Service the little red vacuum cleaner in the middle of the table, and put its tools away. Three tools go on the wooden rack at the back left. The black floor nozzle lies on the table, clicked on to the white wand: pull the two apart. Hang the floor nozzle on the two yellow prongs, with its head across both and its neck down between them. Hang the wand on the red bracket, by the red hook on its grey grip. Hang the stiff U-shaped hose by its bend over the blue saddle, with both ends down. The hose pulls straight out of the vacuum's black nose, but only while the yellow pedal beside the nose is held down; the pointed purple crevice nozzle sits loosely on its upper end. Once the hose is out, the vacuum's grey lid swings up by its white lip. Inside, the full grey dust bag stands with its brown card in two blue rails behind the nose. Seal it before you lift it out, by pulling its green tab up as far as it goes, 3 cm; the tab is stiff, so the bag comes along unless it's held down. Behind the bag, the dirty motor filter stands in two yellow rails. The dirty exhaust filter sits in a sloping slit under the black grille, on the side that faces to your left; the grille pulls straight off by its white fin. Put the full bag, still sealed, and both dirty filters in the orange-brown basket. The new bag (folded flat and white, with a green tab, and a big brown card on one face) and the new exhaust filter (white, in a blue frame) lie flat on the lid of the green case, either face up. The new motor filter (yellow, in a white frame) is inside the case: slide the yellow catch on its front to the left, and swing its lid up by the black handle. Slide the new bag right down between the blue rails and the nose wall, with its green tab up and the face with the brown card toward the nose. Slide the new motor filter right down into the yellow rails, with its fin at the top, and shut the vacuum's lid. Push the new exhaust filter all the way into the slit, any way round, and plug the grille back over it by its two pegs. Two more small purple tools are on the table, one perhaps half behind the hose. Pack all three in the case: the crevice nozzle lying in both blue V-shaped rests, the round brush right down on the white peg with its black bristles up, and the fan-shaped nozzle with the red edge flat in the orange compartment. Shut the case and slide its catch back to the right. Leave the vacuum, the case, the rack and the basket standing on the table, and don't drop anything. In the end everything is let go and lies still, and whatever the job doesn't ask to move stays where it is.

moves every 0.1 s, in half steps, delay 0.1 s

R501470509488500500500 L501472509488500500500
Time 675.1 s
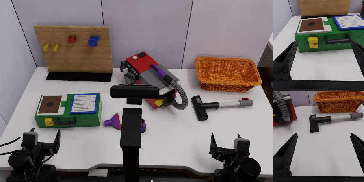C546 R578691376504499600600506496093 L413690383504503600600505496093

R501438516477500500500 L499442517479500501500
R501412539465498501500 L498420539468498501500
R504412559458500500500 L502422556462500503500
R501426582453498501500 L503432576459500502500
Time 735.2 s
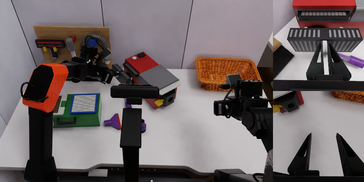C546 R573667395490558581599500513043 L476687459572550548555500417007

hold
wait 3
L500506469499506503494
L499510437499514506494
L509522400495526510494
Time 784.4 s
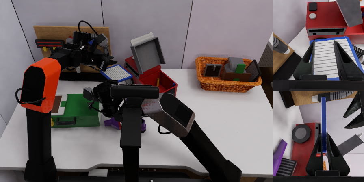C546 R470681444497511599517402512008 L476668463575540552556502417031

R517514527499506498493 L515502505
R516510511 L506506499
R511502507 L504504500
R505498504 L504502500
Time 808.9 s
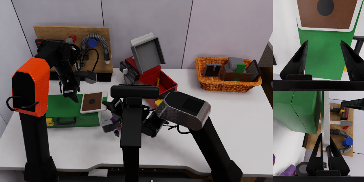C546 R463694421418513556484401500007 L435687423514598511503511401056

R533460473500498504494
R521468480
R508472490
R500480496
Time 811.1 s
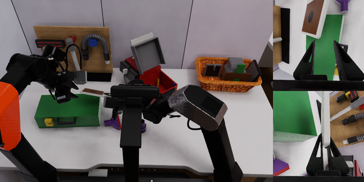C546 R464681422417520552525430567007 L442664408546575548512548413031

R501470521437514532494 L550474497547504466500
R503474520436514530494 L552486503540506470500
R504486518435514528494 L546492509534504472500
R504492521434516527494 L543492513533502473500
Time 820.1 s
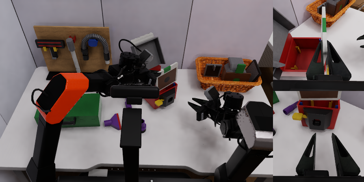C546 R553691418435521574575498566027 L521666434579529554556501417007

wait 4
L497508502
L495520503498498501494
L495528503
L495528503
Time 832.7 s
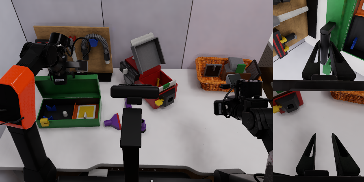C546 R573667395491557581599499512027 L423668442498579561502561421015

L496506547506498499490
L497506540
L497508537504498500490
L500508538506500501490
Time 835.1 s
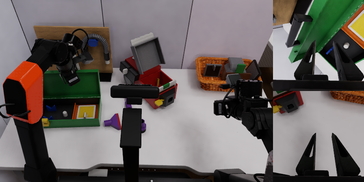C546 R573667395491557581599499512027 L430675434490587548562543435030

L530562442477438470500
L529556440479438470500
L527556441479440470500
L527558441478440469500
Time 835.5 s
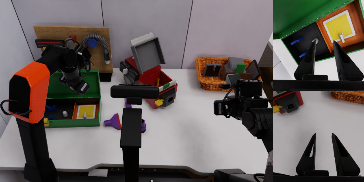C546 R573667395491557581599499512027 L435687423492595530593518467030

L523554450480444472500
L519550458484450477500
L510528475490472487500
L502510487496494498500
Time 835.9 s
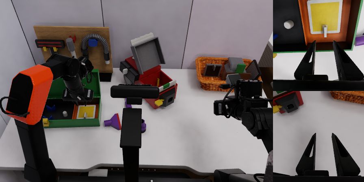C546 R573667395491557581599499512027 L439697415499599517600501499030

hold
hold
L502496499
L502496499
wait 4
L501530506500496500500
L501560513498494501500
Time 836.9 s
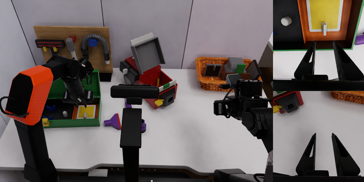C546 R573667395491557581599499512027 L440697416501598519600499500030

L500576512497494502500
L500578512497494502500
L498564508496496500500
L496552505
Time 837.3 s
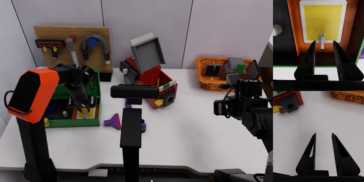C546 R573667395491557581599499512027 L441711418500598518600499503030

L498528504498500501484
L498508501500500500484
L500500500500500500478
L498500501500500500485
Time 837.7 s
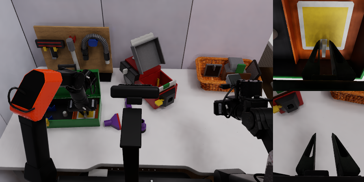C546 R573667395491557581599499512027 L441713419500598518600500503006

hold
L498502501500500500496
L498502501500500500495
L501480502
L502456503
L503442505
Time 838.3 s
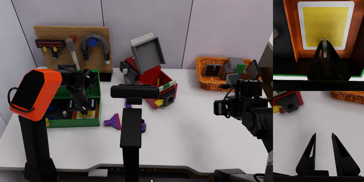C546 R573667395491557581599499512027 L440710418499599516600500503006

L501440506
L501442502
L500444500
L500466500
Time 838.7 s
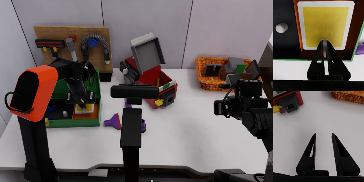C546 R573667395491557581599499512027 L440700418499599517600500503006

L501484502
L502496499
hold
hold
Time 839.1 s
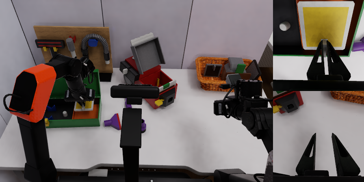C546 R573667395491557581599499512027 L440698419500598518600500503006

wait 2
L495494473500480500495
L488488446498460501495
L482478422499446503495
L481472413501438502495
L486474412503436501495
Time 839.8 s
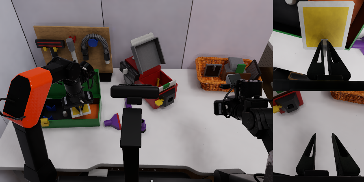C546 R573667395491557581599499512027 L438695406493599515591500542006

L487480419503438501495
L494492430502440499495
L500502439500438500495
L508518453499438503495
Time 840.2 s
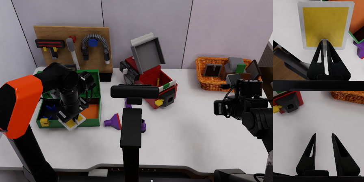C546 R573667395491557581599499512027 L437693392488599510559499580006

L513532461498438504495
L521542473496438505495
L527550479496436505495
L530558484498438504495
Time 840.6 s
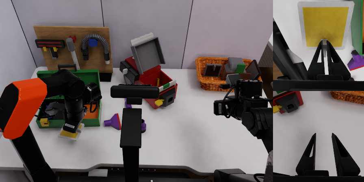C546 R573667395491557581599499512027 L441699387483599503514499599006

L528562485497440502495
L515566491497464502495
L502566496496488505495
L495552496498496504495
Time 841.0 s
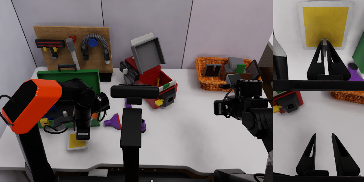C546 R573667395491557581599499512027 L445711385483599498486500599006

L496538498
L499518498500500500514
L500504500501502497508
L500502500500502500518
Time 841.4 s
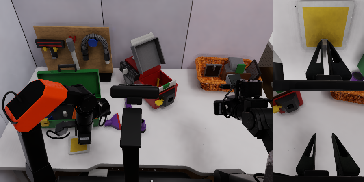C546 R573667395491557581599499512027 L445715385483598498486500599015

L500500500500500500512
L500502500500500500508
hold
hold
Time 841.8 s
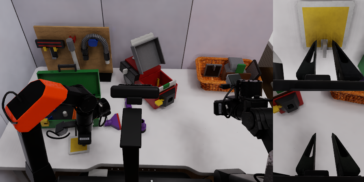C546 R573667395491557581599499512027 L445715385483599498486500599026

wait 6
L506468501
L510438501502500499500
L525424513503510498500
L531424523503520498500
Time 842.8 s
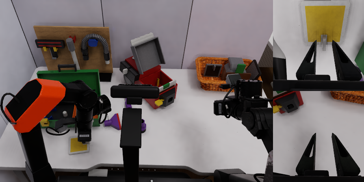C546 R573667395491557581599499512027 L446707385483598498488500599026

L553454552509542499507
L570484574513562502507
L578506581512568504509
L579512582513568506506
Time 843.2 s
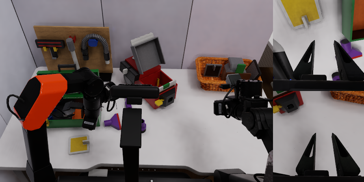C546 R573667395491557581599499512027 L457700397485598512527492596035

L577514582515566512509
L576516580516566514506
L576520577515566517506
L574520577516564518500
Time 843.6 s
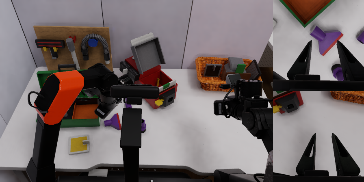C546 R573667395491557581599499512027 L471701413487594530570487570044

L574520577516562523500
L570522574517562527500
L563522564516554525500
L554520556515546524500
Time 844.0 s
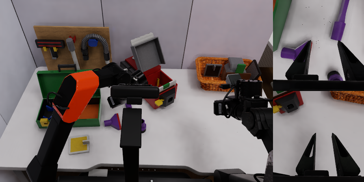C546 R573667395491557581599499512027 L484703428489587547595495532046

L531514530508524514500
L514510510502506503500
L503504501
hold
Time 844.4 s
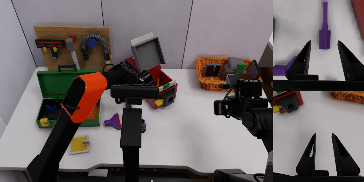C546 R573667395491557581599499512027 L487705432489585552598499521046

hold
L497520514498498501500
L492542529
L491556534
L488558533
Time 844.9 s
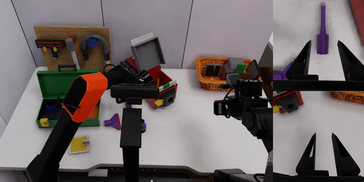C546 R573667395491557581599499512027 L487709436489584553598499522046

L493546526
L492540521
L497524511498498501484
L501510502500498500484
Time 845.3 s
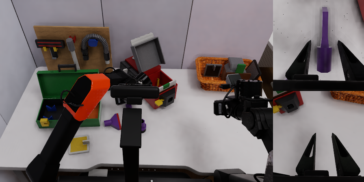C546 R573667395491557581599499512027 L486716440488585552598500522036

L502502499500500500475
L502500499500500500482
L501500502500500500488
L500500500500500500489
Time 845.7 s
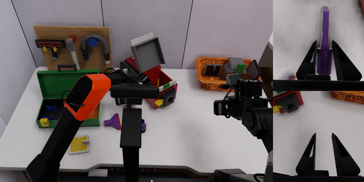C546 R573667395491557581599499512027 L487716440488585552598500522026

L500500500499500498489
L502478499
L502454499
L503440501
L504438502
L504462500
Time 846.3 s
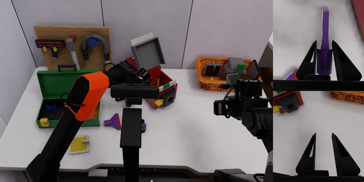C546 R573667395491557581599499512027 L486705440489585552598499522026

L504488500
L501504497
L501504497
hold
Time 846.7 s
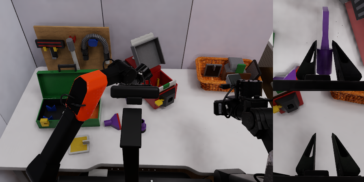C546 R573667395491557581599499512027 L487705440489585552598499522026

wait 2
R490498532499502510500 L488466496505500492490
R479494565500506519500 L473432491508500483490
R458500599496506528500 L457388480515500472490
R442508616493506535500 L445360473520500464490
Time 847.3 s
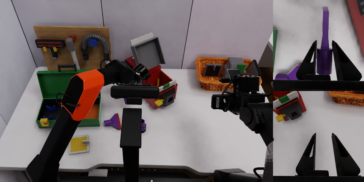C546 R569665404486554583599512508027 L484698438496584554597492521026

R425522617488506538500 L433358457522502463490
R414532612482508539500 L428366448523502462490
R399540596476506541500 L419380435524504464490
R390544585474506545500 L413388429526504463490
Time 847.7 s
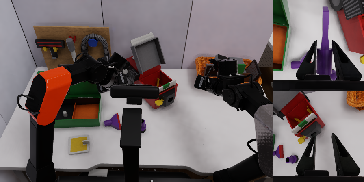C546 R553666424475554580591542500027 L473677428515576563593468516026

R378548564466506547500 L398408427529506468490
R372552549461506548500 L387422431533504473490
R369552527457504545500 L370446461531500493490
R368554511454504543500 L360462491529498508490
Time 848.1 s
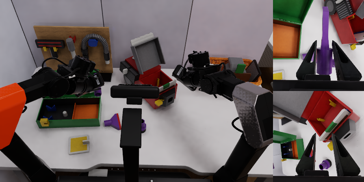C546 R529672433458560568569570481027 L453665417528562574589455504026

R369552490451504538500 L358484522522492524490
R370554477447506533500 L359502538513488536490
R374554463447506528500 L371536538498488539490
R377554457447508524500 L379566533485490537490
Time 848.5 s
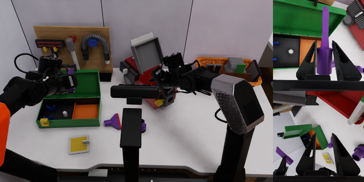C546 R504680429444567549546574452027 L428666422513559579597476502026

R382556446446508519500 L397596519474494530490
R385556440447508517500 L408610510467496523490
R391558431446510512500 L415616492464498518490
R395560426447510509500 L418616482464498513490
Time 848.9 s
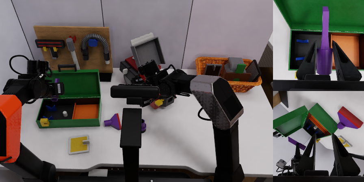C546 R482688417437572527530556423027 L411685424501575566600495504026

R401560420447510505500 L433598476469498507490
R406562417447510502500 L446578477473500502490
R414562410448510499500 L470542486487500501490
R418564405447512495500 L485518495496496500490
